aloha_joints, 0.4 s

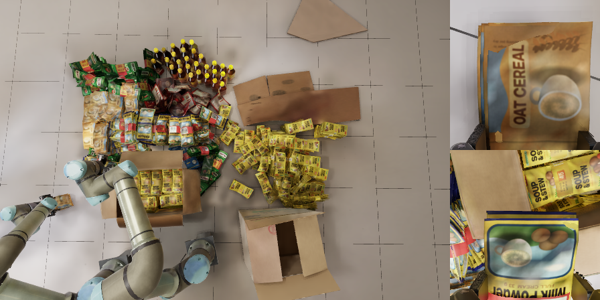R joints 110 -66 88 -120 -83 -45, 575 129 409, 7 16 -99, -91 41 0, 77. L joints 123 -35 97 -151 -94 119, 453 682 47, 1 -8 -100, 100 9 0, 81. Camera 424 -480 1550, 10 -2 -100, -21 -98 0
[2.150, -0.605, 1.698, -2.631, -1.647, 2.074, 0.92, 1.913, -1.147, 1.540, -2.101, -1.456, -0.785, 0.88]

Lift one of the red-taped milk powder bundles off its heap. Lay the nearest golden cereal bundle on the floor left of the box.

[2.150, -0.548, 1.679, -2.665, -1.648, 2.073, 0.52, 2.035, -1.091, 1.465, -2.050, -1.433, -0.977, 0.42]
